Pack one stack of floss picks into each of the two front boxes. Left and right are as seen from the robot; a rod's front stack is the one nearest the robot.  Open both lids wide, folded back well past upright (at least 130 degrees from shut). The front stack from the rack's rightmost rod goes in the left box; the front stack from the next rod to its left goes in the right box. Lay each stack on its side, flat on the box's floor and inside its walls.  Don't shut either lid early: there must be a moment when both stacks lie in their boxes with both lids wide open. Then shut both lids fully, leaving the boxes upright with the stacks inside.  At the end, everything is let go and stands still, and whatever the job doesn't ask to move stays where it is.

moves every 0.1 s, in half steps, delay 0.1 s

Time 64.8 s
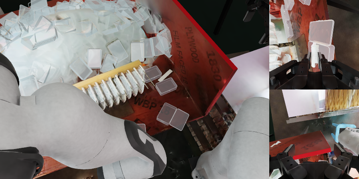C559 R586622370500600499523499403085e645601280 L491714321493562578505579438015e451566274

hold
hold
L498496500
L498496500
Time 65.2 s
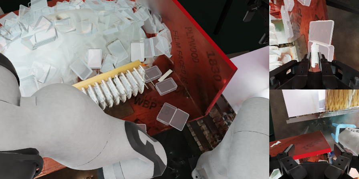C559 R586622370500600499523499403085e645601280 L491714321494562578504579438015e451566274

L498496500
L498496500500500500514
L498496500500500500508
L498496500500500500508
hold
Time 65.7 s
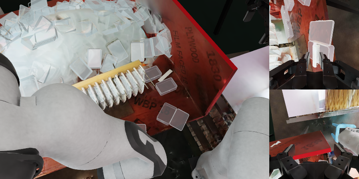C559 R586622370500600499523499403085e645601280 L491714321494562579504579439023e451566274

hold
hold
hold
L496500499
